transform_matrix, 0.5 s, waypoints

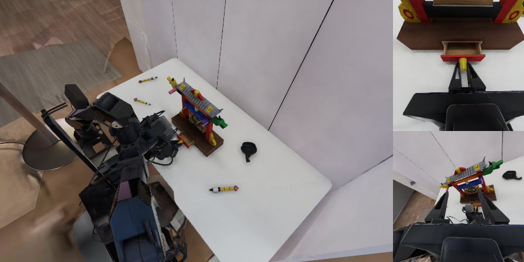R 238 -82 336, 93 28 -24, 12 -85 -52, 69. L 313 -9 21, 85 1 -52, 1 -100 0, 16. Camera 30 -471 900, 37 43 -82, 76 -65 0
right matrix: 0.351 0.119 0.929 0.238 -0.452 -0.847 0.280 -0.082 0.820 -0.518 -0.243 0.336; gripper: 0.069
left matrix: 0.523 0.013 0.852 0.313 0.009 -1.000 0.009 -0.009 0.853 0.003 -0.523 0.021; gripper: 0.016

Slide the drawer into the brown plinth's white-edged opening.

right gripper: 0.070
left matrix: 0.526 0.012 0.851 0.319 0.010 -1.000 0.008 -0.009 0.851 0.005 -0.526 0.021; gripper: 0.000
